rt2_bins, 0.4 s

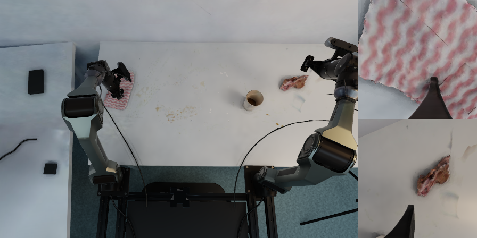R 384 -455 239, 44 -18 -88, -37 -93 0, 100. L 376 323 20, 4 -9 -100, -84 -54 2, 51. Camera -40 44 964, 30 0 -96, 3 -100 1

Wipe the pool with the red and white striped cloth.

0 128 128 128 128 128 128 0 113 140 179 114 122 138 20
